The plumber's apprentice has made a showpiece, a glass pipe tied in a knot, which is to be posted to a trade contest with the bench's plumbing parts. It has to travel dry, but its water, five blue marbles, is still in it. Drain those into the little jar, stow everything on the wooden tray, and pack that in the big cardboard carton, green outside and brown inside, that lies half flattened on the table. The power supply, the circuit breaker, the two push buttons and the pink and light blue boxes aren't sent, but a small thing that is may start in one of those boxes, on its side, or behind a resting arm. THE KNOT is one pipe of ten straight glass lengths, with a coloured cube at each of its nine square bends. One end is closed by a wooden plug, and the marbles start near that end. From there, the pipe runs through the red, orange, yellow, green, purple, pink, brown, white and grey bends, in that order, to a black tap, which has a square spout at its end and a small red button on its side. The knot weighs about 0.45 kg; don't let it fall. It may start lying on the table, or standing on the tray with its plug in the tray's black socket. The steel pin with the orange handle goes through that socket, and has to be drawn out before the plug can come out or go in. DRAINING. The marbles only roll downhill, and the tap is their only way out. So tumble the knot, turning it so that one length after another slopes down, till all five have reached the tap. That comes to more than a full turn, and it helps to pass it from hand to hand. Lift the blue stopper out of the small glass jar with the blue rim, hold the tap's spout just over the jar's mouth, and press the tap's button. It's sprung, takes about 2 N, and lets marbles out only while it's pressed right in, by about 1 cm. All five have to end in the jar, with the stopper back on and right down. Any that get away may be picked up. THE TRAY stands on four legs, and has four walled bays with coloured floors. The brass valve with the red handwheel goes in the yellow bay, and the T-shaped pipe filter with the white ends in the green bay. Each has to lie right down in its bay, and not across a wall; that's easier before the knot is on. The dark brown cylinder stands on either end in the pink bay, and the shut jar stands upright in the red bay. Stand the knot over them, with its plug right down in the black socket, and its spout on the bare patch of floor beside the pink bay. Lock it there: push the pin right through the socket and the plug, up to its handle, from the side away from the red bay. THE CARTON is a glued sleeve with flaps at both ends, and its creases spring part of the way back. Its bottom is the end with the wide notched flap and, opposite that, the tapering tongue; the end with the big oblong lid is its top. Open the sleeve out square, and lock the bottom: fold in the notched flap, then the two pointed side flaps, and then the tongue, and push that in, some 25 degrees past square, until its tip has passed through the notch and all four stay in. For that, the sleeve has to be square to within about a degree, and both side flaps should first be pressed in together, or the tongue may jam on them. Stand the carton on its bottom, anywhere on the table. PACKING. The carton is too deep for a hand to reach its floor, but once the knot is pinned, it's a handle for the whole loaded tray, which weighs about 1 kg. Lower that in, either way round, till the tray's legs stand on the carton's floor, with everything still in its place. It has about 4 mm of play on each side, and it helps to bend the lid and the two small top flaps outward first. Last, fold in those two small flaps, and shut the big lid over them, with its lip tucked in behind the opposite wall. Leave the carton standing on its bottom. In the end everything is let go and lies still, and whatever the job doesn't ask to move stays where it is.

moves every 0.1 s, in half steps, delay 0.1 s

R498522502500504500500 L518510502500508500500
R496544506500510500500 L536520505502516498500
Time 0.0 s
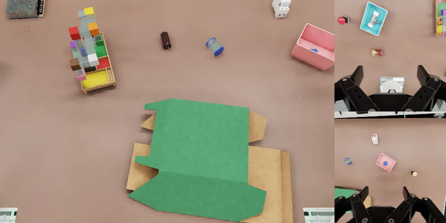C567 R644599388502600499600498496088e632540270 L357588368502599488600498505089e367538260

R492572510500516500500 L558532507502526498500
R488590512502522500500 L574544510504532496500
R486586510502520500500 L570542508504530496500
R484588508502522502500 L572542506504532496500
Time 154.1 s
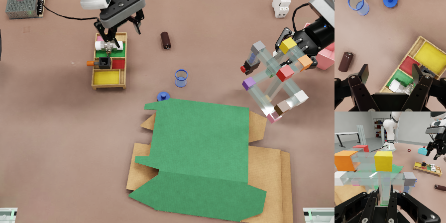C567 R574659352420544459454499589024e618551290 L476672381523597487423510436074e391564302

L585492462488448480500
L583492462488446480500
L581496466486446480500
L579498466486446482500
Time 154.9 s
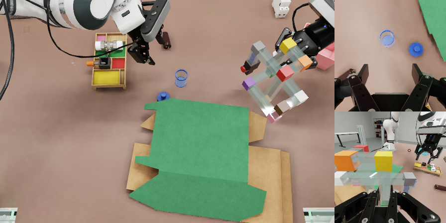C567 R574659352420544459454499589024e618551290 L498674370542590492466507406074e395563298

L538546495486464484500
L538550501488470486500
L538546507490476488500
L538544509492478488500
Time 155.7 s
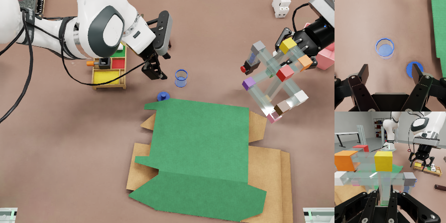C567 R574659352420544459454499589024e618551290 L503687366549587493486501401074e398568301

L532520517498490492500
L534520519498490492500
L536520519498490490500
L534518521498492492500
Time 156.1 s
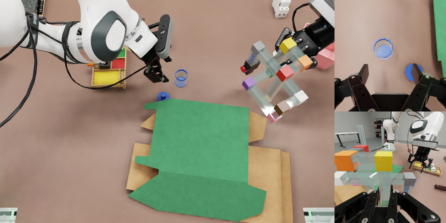C567 R574659352420544459454499589024e618551290 L504689365549587494487500401074e399569302

L530514523498492492500
L528508523498492492500
L525506525500494492500
L523504525500494492500
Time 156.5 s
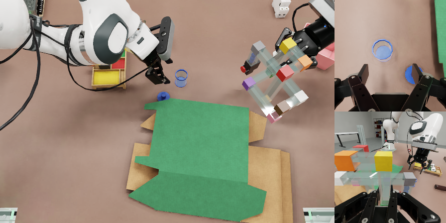C567 R574659352420544459454499589024e618551290 L505690365549587494488500401074e400570303

L524504523500494492500
L522506520500496494500
L516508514
L510506508
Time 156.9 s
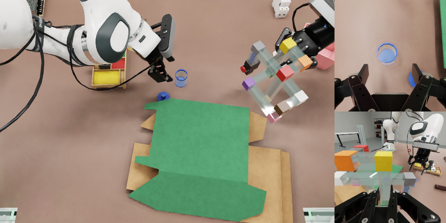C567 R574659352420544459454499589024e618551290 L508690367552585495491499400074e401572303

L502502504
hold
L494496500
L494496498
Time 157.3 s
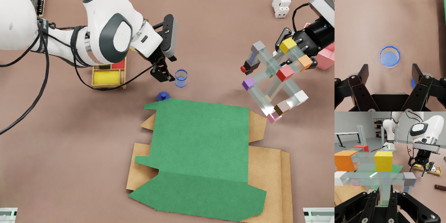C567 R574659352420544459454499589024e618551290 L509691368553585495491500400074e401573304

L494496498
L494496496
L496496496
L496496496
L496496496
L496494496
L502506496500496500500
L508516494500494500500
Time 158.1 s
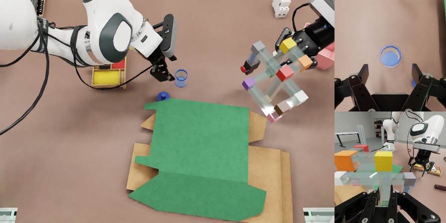C567 R574659352420544459454499589024e618551290 L509691368553585495491500400074e402573304

L516532494500490500500
L522544494498488500500
L520542494498488500500
L522548496498488500500
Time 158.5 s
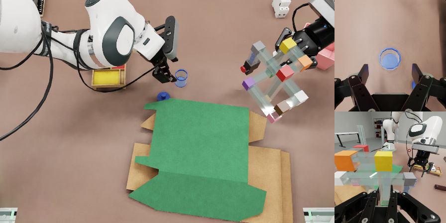C567 R574659352420544459454499589024e618551290 L511693367553585497493501400074e403574303

L522546500498488500500
L524544505496488500500
L522534506496490500500
L524530511496492498500
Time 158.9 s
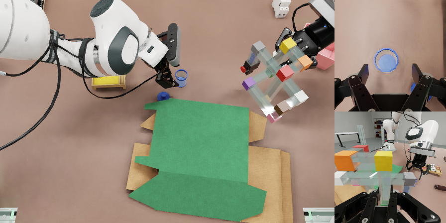C567 R574659352420544459454499589024e618551290 L512698366552585498495501400074e406576304

L524528511498492498500
L524530511498492498500
L522530510498492498500
L524530509496492498500
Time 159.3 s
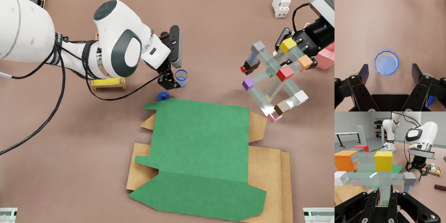C567 R574659352420544459454499589024e618551290 L514699366552585499496501400074e407578304

L524530511496494498500
L520526510496494498500
L518524510498494498500
L514520508498494498500
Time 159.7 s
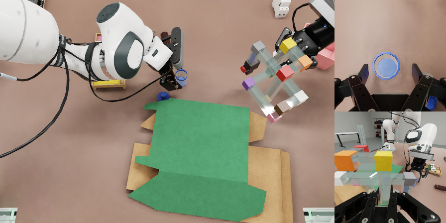C567 R574659352420544459454499589024e618551290 L515701366552585499496501400074e408580304

L514518508498494498500
L514516508498494498460
L512516508498494498460
L512516506498496498460
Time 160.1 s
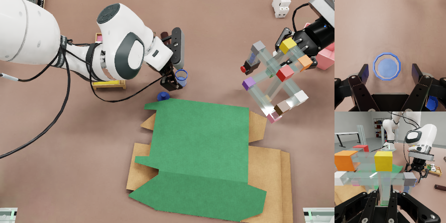C567 R574659352420544459454499589024e618551290 L515702366552585499498501400058e408581305

L510512504498496500460
L508506502498498500460
L500500500500500500460
L500500500500500500460
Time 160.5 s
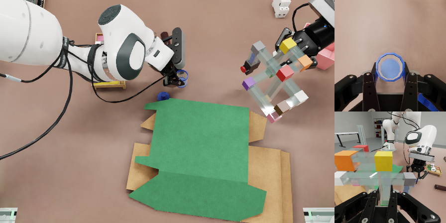C567 R574659352420544459454499589024e618551290 L516702367553585500499501400042e409582305

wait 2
L498484500
L496468500
L482448504498500498490
L466428505496500496490
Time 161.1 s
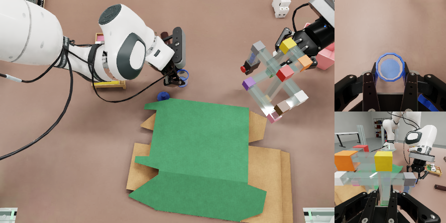C567 R574659352420544459454499589024e618551290 L516701368553585500499501400042e408581305

L438422509492500494490
L414426504488500492490
L402438498488504494490
L392450492488506494490
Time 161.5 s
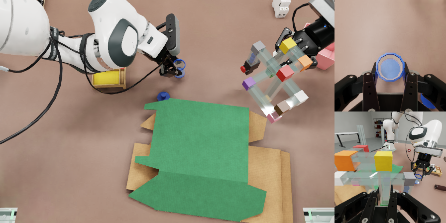C567 R574659352420544459454499589024e618551290 L510693374557582500503498400042e402577306

L392458488488506492490
L392460488488506490490
L414466482490506492490
L414464482490506494490
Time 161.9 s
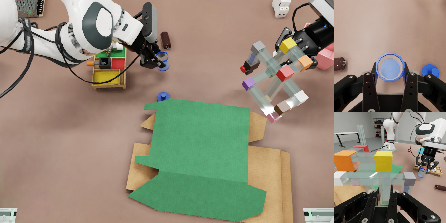C567 R574659352420544459454499589024e618551290 L496689377561579496503492400042e391573308

L414462484490506492490
L406458486490506490490
L420460482492506492490
L414462484492506492490
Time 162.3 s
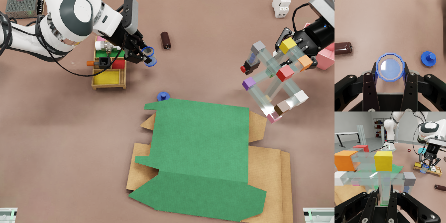C567 R574659352420544459454499589024e618551290 L485686380564576492503487401042e383570309

L412460484492506492490
L408458486490506490490
L426464482494506492490
L426474484494504492490
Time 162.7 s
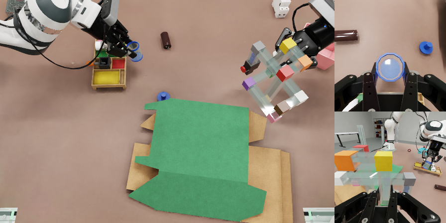C567 R574659352420544459454499589024e618551290 L473683383568573489503482402042e376569309

L434482481494504494490
L442486479494506494490
L454498477496506494490
L466508477498506496490
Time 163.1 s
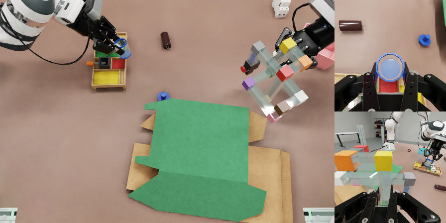C567 R574659352420544459454499589024e618551290 L465683384569571487503479402042e371568309

L477516475498506496490
L485518476498506496490
L490516478500506496490
L492514482500506496490
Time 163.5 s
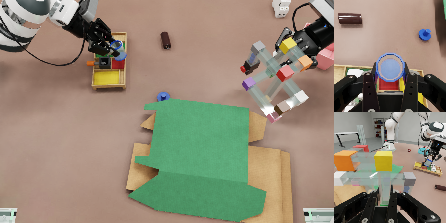C567 R574659352420544459454499589024e618551290 L463687383569571486503478403042e369569310

L494512484500504496490
L496512486502504496490
L496512488502504496490
L496506490504504496490
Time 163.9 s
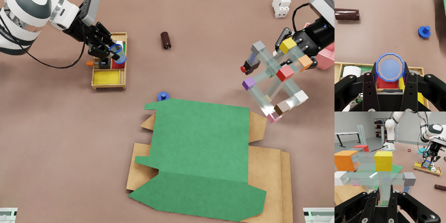C567 R574659352420544459454499589024e618551290 L463689382569570485502477403042e369570311

L496502492504504496490
L498496494
L498494494
L498494494
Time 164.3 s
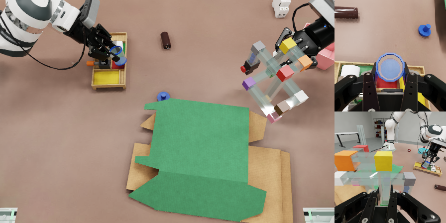C567 R574659352420544459454499589024e618551290 L462690382570570485502477403042e369571311

L498494494
L496494494
L496494494
L498496492
